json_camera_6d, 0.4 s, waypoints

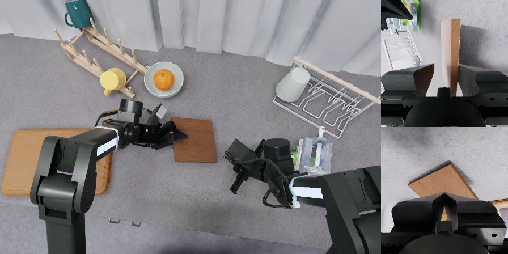R 120 98 822, -57 -13 81, -58 76 -29, 0. L -29 36 858, 83 12 54, -55 34 77, 36. Camera 886, -1 -36 -93
{"right": {"position": [0.120, 0.098, 0.822], "rotation": [0.576, 0.637, 0.513, -0.585, 0.759, -0.286], "gripper": 0.000}, "left": {"position": [-0.029, 0.036, 0.858], "rotation": [0.087, 0.934, -0.348, -0.545, 0.337, 0.768], "gripper": 0.036}}

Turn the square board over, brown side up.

{"right": {"position": [0.120, 0.097, 0.822], "rotation": [0.577, 0.637, 0.512, -0.585, 0.759, -0.286], "gripper": 0.000}, "left": {"position": [-0.034, 0.045, 0.877], "rotation": [0.097, 0.930, -0.356, -0.559, 0.347, 0.753], "gripper": 0.079}}
